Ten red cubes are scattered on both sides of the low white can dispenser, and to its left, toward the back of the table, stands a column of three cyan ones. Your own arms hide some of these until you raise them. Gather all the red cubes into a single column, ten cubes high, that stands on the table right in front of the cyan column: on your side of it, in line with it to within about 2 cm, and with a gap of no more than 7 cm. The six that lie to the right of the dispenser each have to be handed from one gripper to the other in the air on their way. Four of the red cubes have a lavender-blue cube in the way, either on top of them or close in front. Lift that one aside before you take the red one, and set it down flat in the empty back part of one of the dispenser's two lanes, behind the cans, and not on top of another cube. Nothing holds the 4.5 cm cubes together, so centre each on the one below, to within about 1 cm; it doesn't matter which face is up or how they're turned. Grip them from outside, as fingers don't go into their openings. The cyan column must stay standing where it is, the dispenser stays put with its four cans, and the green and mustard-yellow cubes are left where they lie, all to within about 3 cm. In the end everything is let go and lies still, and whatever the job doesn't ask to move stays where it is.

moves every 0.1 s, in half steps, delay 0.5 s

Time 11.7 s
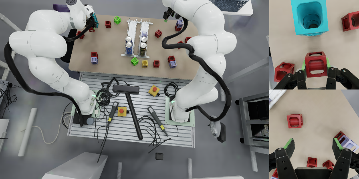C574 R575725465500600500576500565073e593640347 L409745458502597525599500490045e399629338

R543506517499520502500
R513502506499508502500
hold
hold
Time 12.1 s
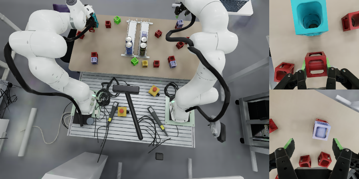C574 R600726473500600500595500530073e598644353 L410745458503597525599500490045e399629338

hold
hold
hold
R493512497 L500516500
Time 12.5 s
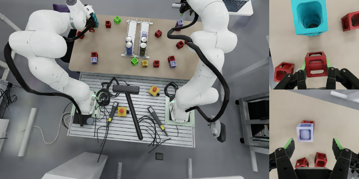C574 R609728476500600499599500517073e601648357 L410745458503597525599500490045e399629338

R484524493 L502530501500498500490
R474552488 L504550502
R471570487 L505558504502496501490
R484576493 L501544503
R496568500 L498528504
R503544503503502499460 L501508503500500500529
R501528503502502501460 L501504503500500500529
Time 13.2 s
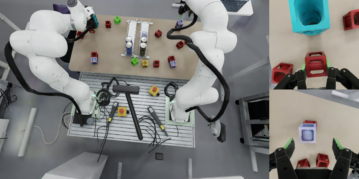C574 R606731475499600499598501517073e600648357 L410749457503597525600500490045e399629340

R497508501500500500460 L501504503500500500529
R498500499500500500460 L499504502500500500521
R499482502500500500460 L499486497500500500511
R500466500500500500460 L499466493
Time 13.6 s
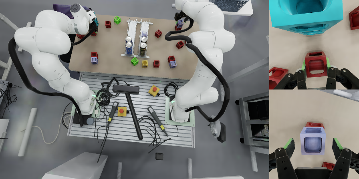C574 R604746473500600499599500517072e599648358 L410757457502597525600500492045e401631344

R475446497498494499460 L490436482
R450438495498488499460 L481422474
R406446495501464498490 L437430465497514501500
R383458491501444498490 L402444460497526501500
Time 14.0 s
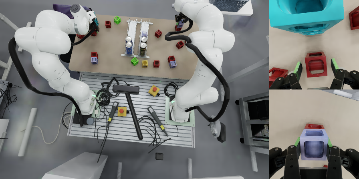C574 R603747473500600500599500517046e598649358 L410757457502597526600500492073e401631343

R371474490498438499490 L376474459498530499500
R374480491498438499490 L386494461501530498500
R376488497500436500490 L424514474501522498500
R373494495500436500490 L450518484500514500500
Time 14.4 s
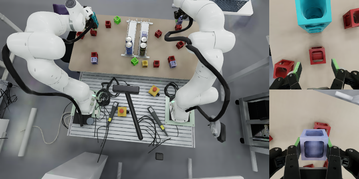C574 R596737473500600500597500526045e597647356 L407744454503597526599500490074e397628334

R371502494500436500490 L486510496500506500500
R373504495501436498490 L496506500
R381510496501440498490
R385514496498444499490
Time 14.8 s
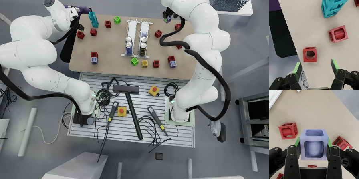C574 R568731471500600500575500567045e590646354 L383739446508597524595500470074e390626325

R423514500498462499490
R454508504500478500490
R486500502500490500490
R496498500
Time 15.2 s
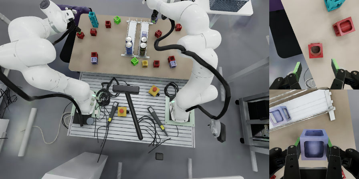C574 R540731469500600500535500594045e584650357 L380741445509597524594500466074e390626325

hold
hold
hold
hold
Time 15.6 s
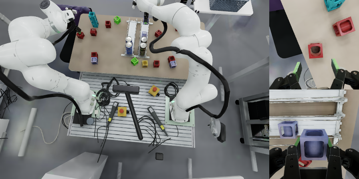C574 R525734468500600499510501600045e578656360 L380741445509597524594500466074e390627325

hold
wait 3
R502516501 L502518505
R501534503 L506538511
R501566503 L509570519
